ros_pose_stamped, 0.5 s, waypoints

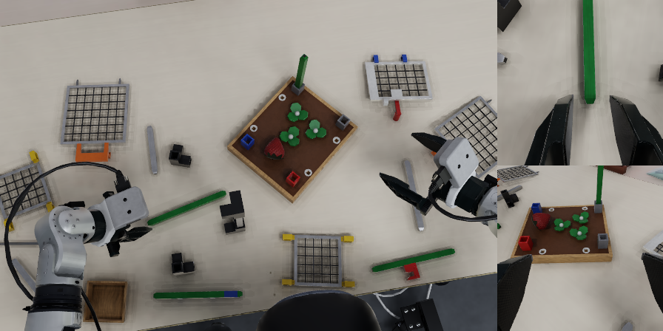R 315 -196 138, 66 66 -35, 70 -72 -4, 83. L 270 224 35, 17 -57 -81, -95 -30 1, 28. Camera 81 62 938, 29 -2 -96, -8 -100 0
right_pose: {position: {x: 0.3153, y: -0.1955, z: 0.1383}, orientation: {x: -0.766, y: -0.298, z: -0.521, w: 0.229}}
right_gripper: {position: 0.0827}
left_pose: {position: {x: 0.2699, y: 0.2236, z: 0.0350}, orientation: {x: 0.766, y: -0.562, z: 0.250, w: 0.187}}
left_gripper: {position: 0.0278}

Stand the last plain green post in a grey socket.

right_pose: {position: {x: 0.2648, y: -0.2330, z: 0.1766}, orientation: {x: -0.740, y: -0.312, z: -0.552, w: 0.224}}
right_gripper: {position: 0.0831}
left_pose: {position: {x: 0.2700, y: 0.2230, z: 0.0351}, orientation: {x: 0.766, y: -0.561, z: 0.251, w: 0.189}}
left_gripper: {position: 0.0276}
